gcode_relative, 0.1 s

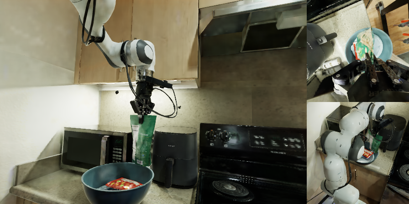R 557 -14 355, -3 0 -100, -94 34 3, 9. Camera -25 -293 387, 93 37 8, 37 -93 4

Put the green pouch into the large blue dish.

G91 G1 X-6.1 Y9.4 Z-6.2 A-0.1 B0.0 C3.2 S0.3
